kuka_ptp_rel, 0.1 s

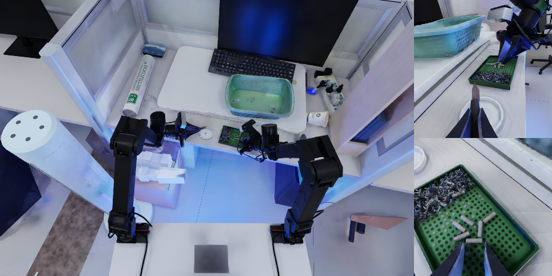R joints 12 104 43 19 -19 -16, 400 -157 -39, 58 46 -67, 60 -80 -3, 22. L joints -9 134 66 52 71 22, 435 56 -9, 14 -99 -10, -99 -13 -7, 11. Camera -134 29 873, 51 -2 -86, 0 -100 2

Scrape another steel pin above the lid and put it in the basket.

R: PTP_REL {A1 0.01, A2 -0.26, A3 -0.02, A4 0.20, A5 -0.10, A6 0.08}
R: GRIP(22.5)
L: GRIP(0.0)
